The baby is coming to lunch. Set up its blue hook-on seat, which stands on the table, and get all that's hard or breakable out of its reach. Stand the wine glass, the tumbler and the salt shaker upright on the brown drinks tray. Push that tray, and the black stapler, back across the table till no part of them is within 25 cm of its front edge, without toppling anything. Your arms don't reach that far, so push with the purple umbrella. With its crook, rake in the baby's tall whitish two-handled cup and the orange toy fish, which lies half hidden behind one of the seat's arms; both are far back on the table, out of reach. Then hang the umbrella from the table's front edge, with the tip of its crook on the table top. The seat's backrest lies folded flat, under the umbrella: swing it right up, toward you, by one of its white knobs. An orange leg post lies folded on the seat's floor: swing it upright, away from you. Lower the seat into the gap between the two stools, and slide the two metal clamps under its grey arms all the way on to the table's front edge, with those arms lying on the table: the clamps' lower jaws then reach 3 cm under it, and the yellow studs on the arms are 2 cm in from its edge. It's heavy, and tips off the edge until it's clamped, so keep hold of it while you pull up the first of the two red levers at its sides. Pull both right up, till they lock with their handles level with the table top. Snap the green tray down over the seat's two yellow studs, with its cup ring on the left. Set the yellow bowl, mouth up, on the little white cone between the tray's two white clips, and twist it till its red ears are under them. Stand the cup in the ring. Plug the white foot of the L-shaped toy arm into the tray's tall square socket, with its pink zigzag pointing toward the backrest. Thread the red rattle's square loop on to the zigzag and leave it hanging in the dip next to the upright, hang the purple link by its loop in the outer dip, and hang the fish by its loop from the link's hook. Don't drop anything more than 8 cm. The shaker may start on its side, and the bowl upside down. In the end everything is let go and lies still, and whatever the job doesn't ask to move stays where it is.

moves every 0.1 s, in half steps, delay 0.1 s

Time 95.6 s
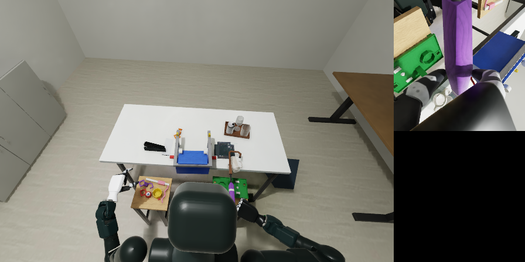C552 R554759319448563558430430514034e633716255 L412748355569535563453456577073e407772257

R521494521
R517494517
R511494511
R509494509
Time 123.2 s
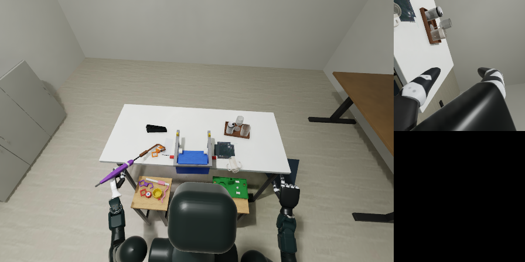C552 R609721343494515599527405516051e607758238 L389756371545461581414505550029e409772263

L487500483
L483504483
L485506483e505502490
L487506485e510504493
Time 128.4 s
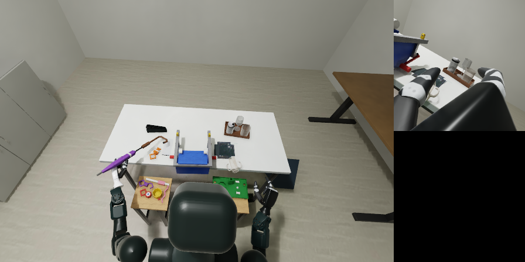C552 R592738347470485594588458522051e576776244 L392745382546461580414505551029e409772273

R471530516503498544500
R469532516501498544500
R467534518499498544500
R467534520499498544500
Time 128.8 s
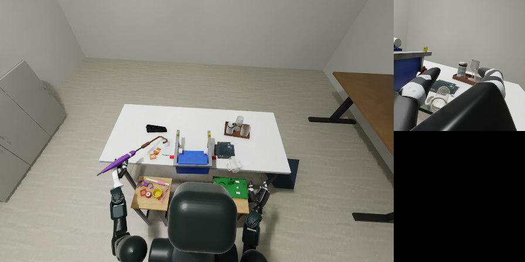C552 R587744350473476593596484523051e564779247 L392745382545462580414505551029e409772273

R466538524499500542500
R464540526497500542500
R462544531495500544500
R462544535495500542500
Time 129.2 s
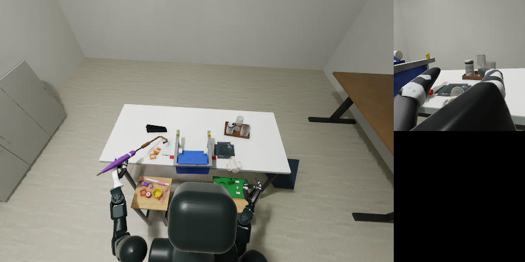C552 R582752354481471594596512524051e553780250 L392745382545462580414505551029e409772273

R465550542493500541500e460496533
R465552546491500539500e472496536
R472536536492500525500
R480530537491502517500
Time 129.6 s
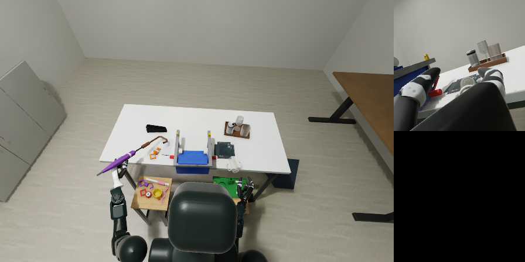C552 R577762361489473596590538521051e545779256 L392745382545462580414505551029e409772273

R483536541489502517500
R481534543491500515500e506496536
R486526535493500512500e514498529
R492516527494498506500
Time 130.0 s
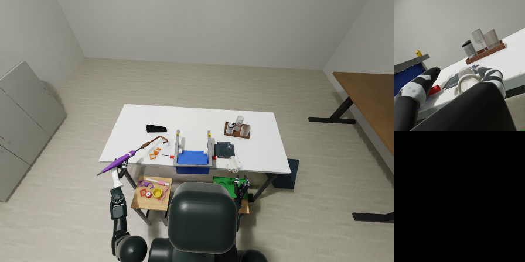C552 R573769368493478597585549517051e543779261 L392745382545462580414505551029e409772273

R499512522494500504500
R499512520
R499510518496502502500e521500515
R499508516e525500512
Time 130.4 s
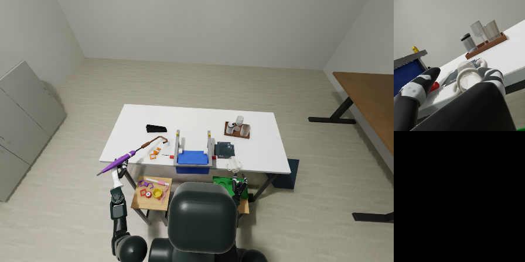C552 R572773371493482598584553515051e544778265 L392745382545462580414505551029e409772273

R503504514498500498500
R505504514498500500500
R501506514496500502500
R499504510
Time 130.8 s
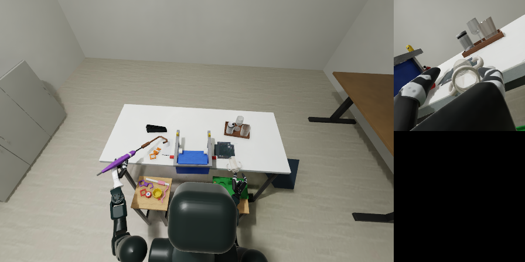C552 R573775374494484599583553514051e547778267 L392745382545462580414505551029e409772273

R498500506e516500505
Re516500501
R502498502
hold
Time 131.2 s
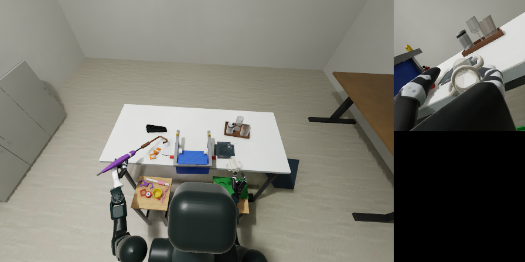C552 R573775375494485599583554513051e549778268 L392745382545462580414505551029e409772273

hold
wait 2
R493506512
R485512523
R482510525
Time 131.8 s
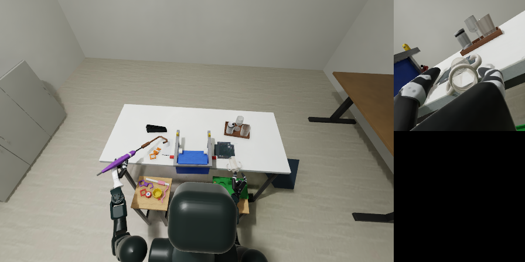C552 R573777376495486599583554512051e549778268 L392745382545462580414505551029e409772273

R485502519
R489500515e509498513
R489502515e511498513
R493504514
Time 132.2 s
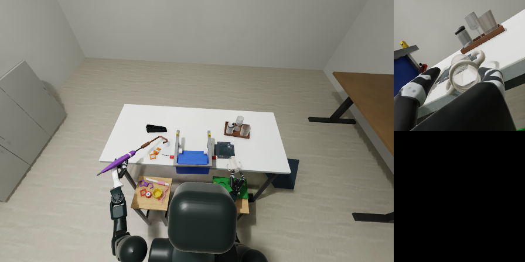C552 R569778379494486599583554513051e549777272 L392745382545462580414505551029e409772273

R497502512
R495502512
R491504513
R493500511
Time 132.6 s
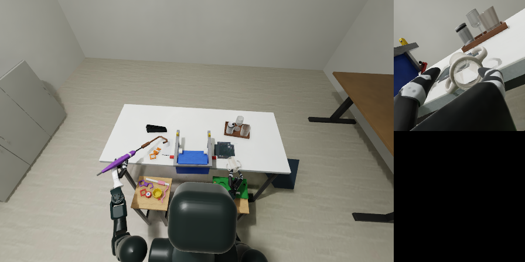C552 R568780381494486599583554513051e549777274 L392745382545462580414505551029e409772273

R496498506502500500471
R498496502502500500471e510500501
R500498500502500500490e510500499
hold
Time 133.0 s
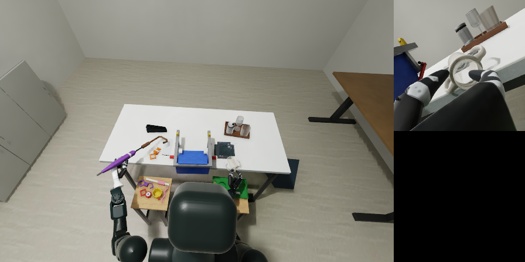C552 R568780382494485599583554513025e549776275 L392745382545462580414505551029e409772273

hold
hold
hold
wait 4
R500498500500500500533
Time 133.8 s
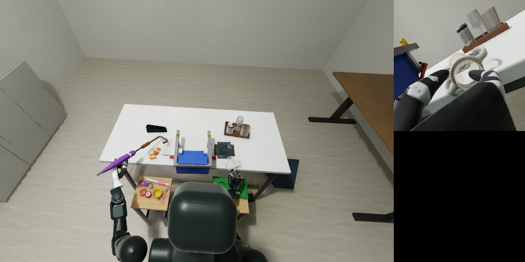C552 R568779382494485599583554514025e550776275 L392745382545462580414505551029e409772273

R500500500500500500533
R500500500500500500516
R498500500500500500505
hold
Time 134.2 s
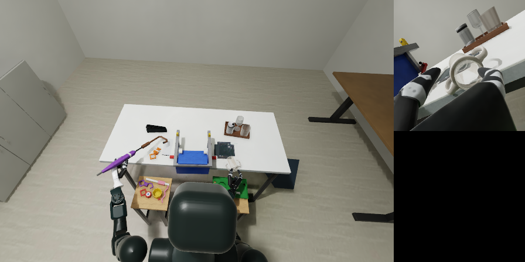C552 R568779382494485599583554514051e550776274 L392745382545462580414505551029e409772273

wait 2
R511490483
R524480464
R531476452
R531482448
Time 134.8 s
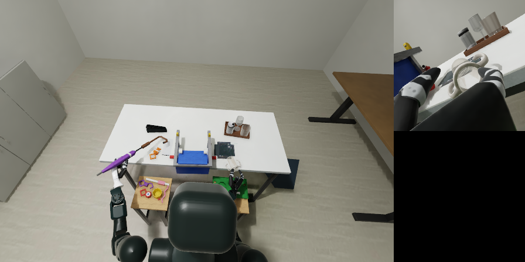C552 R570776379494483598583554514051e551777272 L392745382545462580414505551029e409772273

R522492463
R520494469
R518492469e528504474
R518490471e530504474
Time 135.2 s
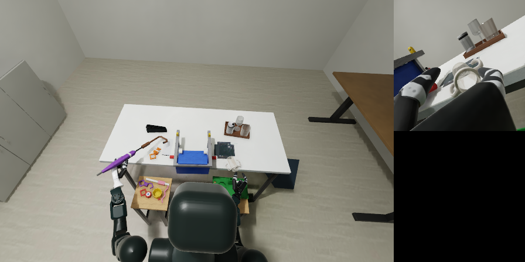C552 R573772372494483598583554514051e554778266 L392745382545462580414505551029e409772273

R520492475
R513498483
R509500487
R509500487
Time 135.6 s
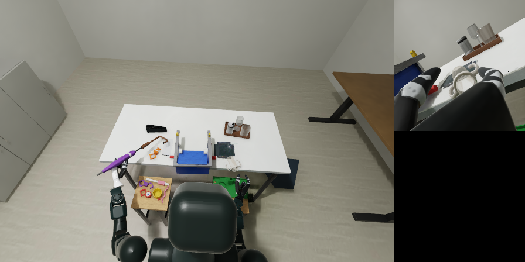C552 R576770368494483598583554514051e557779262 L392745382545462580414505551029e409772273

R509498487
R509498487
R509498485e521500489
R509498487e523500490
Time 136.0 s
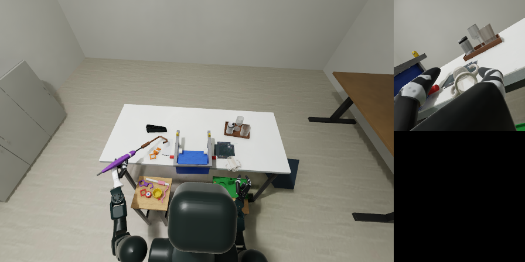C552 R577769366494483598583554514051e558779261 L392745382545462580414505551029e409772273

R509500491
R504502498
R500506498
R498506498
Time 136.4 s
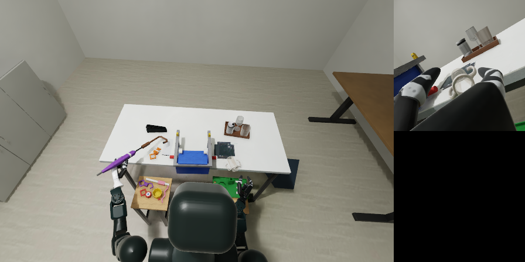C552 R579768365494484598583554514051e561779259 L392745382545462580414505551029e409772273

R500504500
hold
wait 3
R489510513501498490500
R480520525505494480500
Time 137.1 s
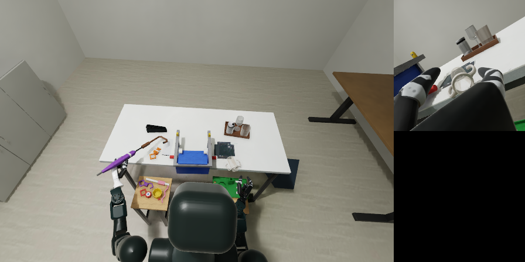C552 R578769365494484599584553514051e561779260 L392745382545462580414505551029e409772273

R474532536508492471500
R475536542510490467500
R475538542508490467500
R479532539508492471500
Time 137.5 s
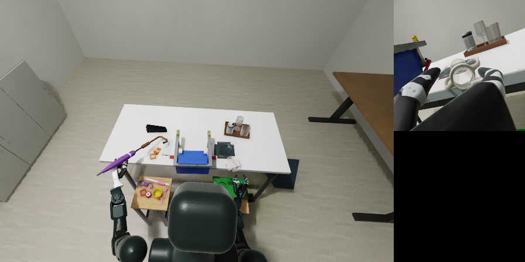C552 R573776371486482597592535520051e563778263 L392745382545462580414505551029e409772273

R486516527507494484500
R486504527503496492500
R484500529504496494500
R485494523506498496500
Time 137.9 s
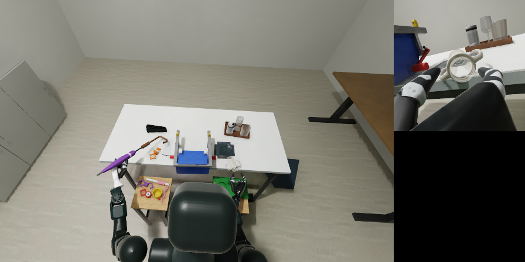C552 R571781376481482596594524523051e564777268 L392745382545462580414505551029e409772273

R489492523
R491492523
R491490523
R493490514
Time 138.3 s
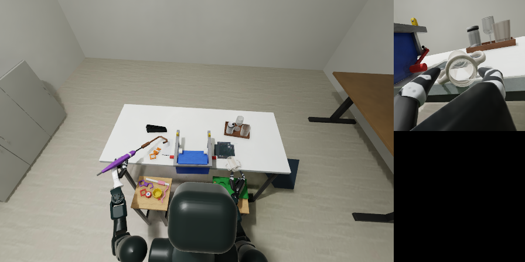C552 R570781380480481596594522524051e563776273 L392745382545462580414505551029e409772273

R493490514
R495494514
R493492516
R493492518
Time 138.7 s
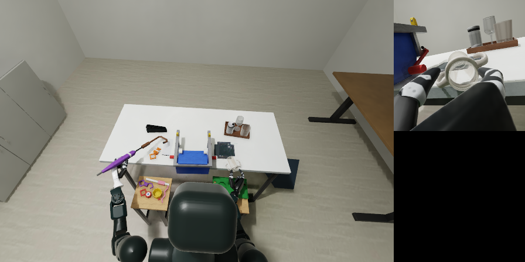C552 R570781382480481596594522524051e563775276 L392745382545462580414505551029e409772273

R493492512
R494492506
R496494502
R498496502
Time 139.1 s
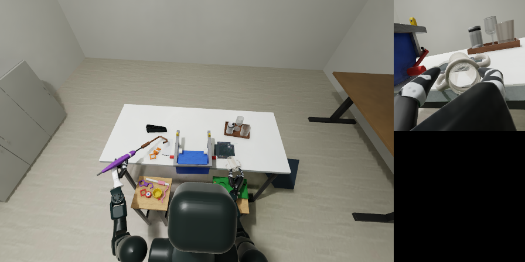C552 R569780384480481596594522524051e562775278 L392745382545462580414505551029e409772273

R496494502
R496496500
hold
hold
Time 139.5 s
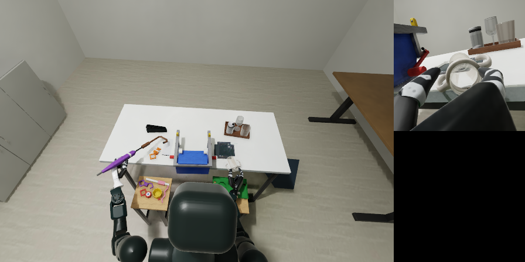C552 R568780384479480596594522525051e562775278 L392745382545462580414505551029e409772273

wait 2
R500502502500500500493
R498504506500500500493
R498502506498500500475
R498500504500500500477
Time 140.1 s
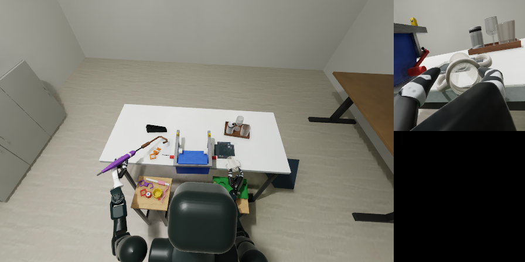C552 R568780385479480596594522525043e562775278 L392745382545462580414505551029e409772273

R500500502500500500494
hold
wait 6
R500500500500500500487
R500500500500500500487
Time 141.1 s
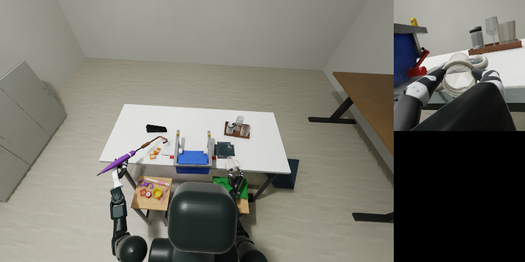C552 R568780385479480596594522525033e562775279 L392745382545462580414505551029e409772273

R500500500500500500487
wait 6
R502488506
R505476510498498498490
R507478512493492490490
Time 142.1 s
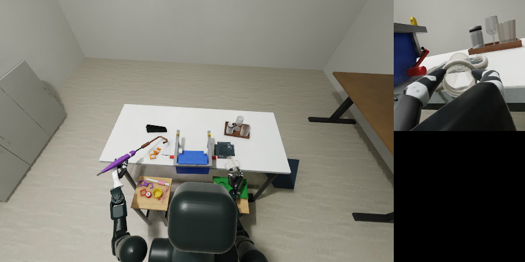C552 R568780386479481596594522525032e562774279 L392745382545462580414505551029e409772273

R509480511493488484490
R521482513489486481490
R521478515488482477490
R523476511491486481490
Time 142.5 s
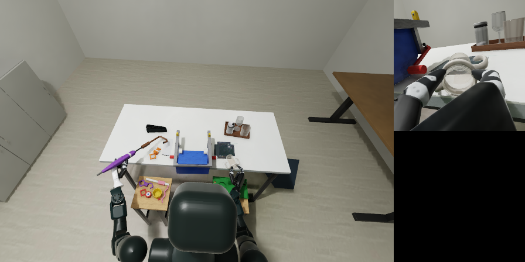C552 R569777388470490595594516531032e568773279 L392745382545462580414505551029e409772273

R523480509493492482490
R512488505497494490490
R506494502
hold
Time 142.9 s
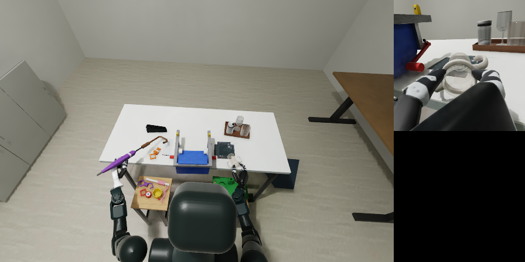C552 R572774390464497593593509536032e575772280 L392745382545462580414505551029e409772273

hold
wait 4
R502496504495494492490
R507490508491488485490
R521480511486484475490
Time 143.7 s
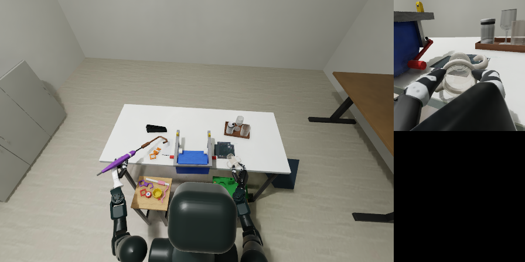C552 R571774390460500592591508540032e577771280 L392745382545462580414505551029e409772273

R529470514486482471490
R531466516486482469490
R531466516486482467490
R531466518486482467490
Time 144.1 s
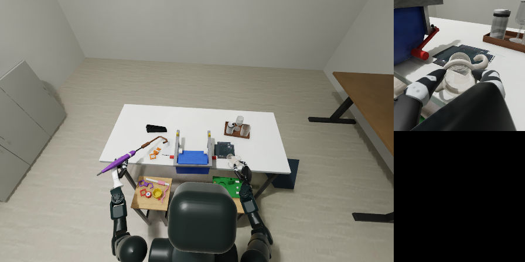C552 R573771392449518584585498552032e589765282 L392745382545462580414505551029e409772273

R531468520486482467490
R531468520486482467490
R533468520484482469490
R532466522486484469490
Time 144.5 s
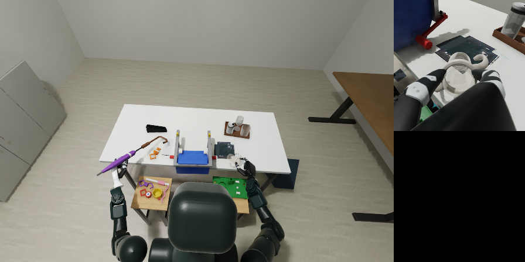C552 R574768394442539571574489567032e600754288 L392745382545462580414505551029e409772273

R532464522486484467490
R526464522486482469490
R526462522488482469490
R524462525488482469490
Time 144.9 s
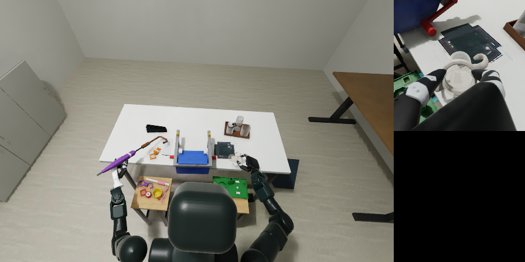C552 R576765397442559556560484578032e607742295 L392745382545462580414505551029e409772273

R518462525488482471490
R516464523488482471490
R512462523488480471490
R506466524488480471490
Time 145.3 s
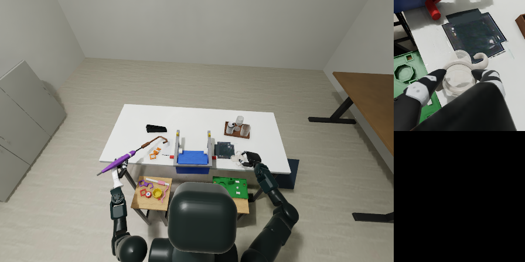C552 R578763399449576540544484588032e609730302 L392745382545462580414505551029e409772273

R504468524488480473490
R497470522488480475490
R495476522488480473490
R491478521488478473490
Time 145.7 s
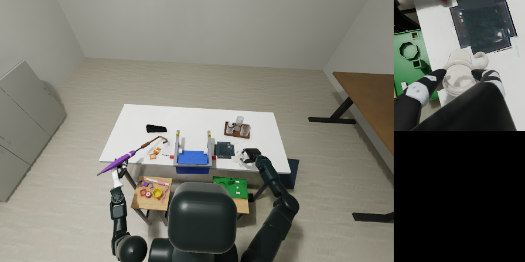C552 R580761400461589523528488595032e607719309 L392745382545462580414505551029e409772273

R485478521486478475490
R485480519486478475490
R483484519486478475490
R479484517491480479490
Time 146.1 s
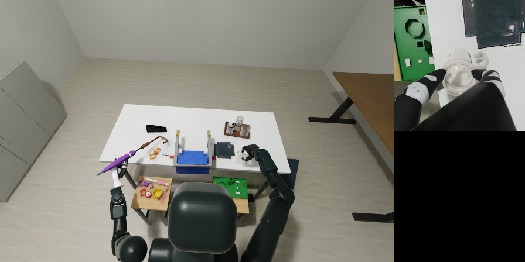C552 R580761402477597506512496599032e601712317 L392745382545462580414505551029e409772273

R477484518493484484490
R483488513497492492490
R487490509
R492494505
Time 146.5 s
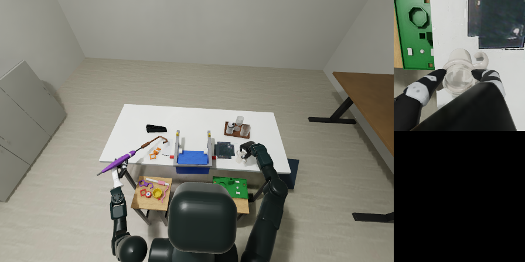C552 R578760404486599500504500600032e594708322 L392745382545462580414505551029e409772273

hold
hold
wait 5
R496504502499500492490
R492510503497500484490
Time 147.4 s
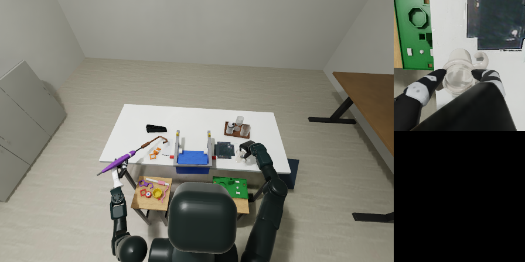C552 R578760404488599500504500600032e594708323 L392745382545462580414505551029e409772273

R488512503497500486490
R484512503497498492490
R490508501
R494510500
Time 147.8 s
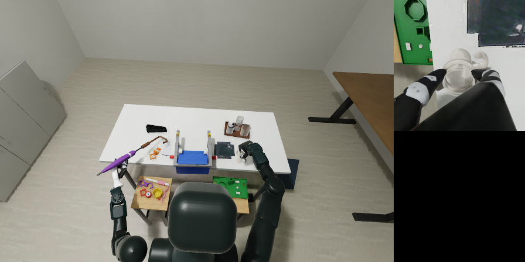C552 R577762404496600499504502600032e591708324 L392745382545462580414505551029e409772273

R498512500
R500518498
R498514498
R498510498
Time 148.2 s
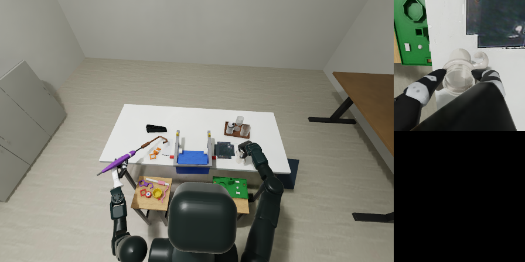C552 R577762405496600499504501600032e590708324 L392745382545462580414505551029e409772273

R498508498
R498508498
R498508498
R500508498
R500508498
R500506496
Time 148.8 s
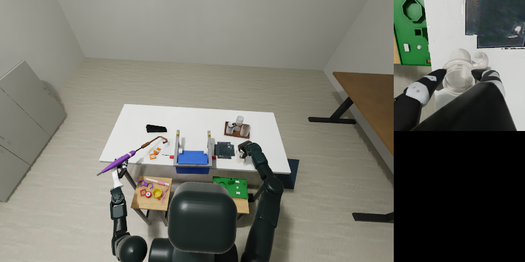C552 R577762405496600499505501600032e590708324 L392745382545462580414505551029e409772273

R498506496
R500506498
R502506498
R500504496
R500506496
R500506498
R502504498
R500504496
R500504496500500498530
R500504498500500498530
R504504498498502500515
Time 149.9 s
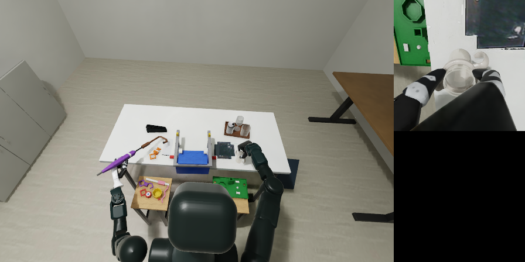C552 R577764405496600499504501600042e590709324 L392745382545462580414505551029e409772273

R498492504500500500505
R498492504
R496492502
R498494502
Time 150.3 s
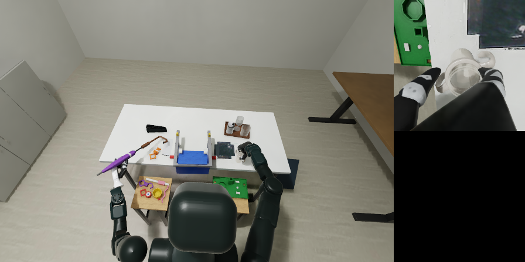C552 R577764405497600498504502600050e590709324 L392745382545462580414505551029e409772273

R500472502502500502500
R500452502
R500436504
R504428506
R502436506
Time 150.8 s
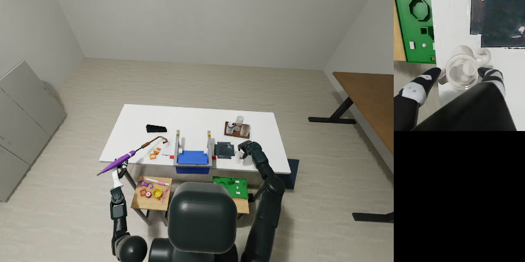C552 R577759403498600496503504600050e591706324 L392745382545462580414505551029e409772273

R503444508
R502466506
R500482504
R500492502
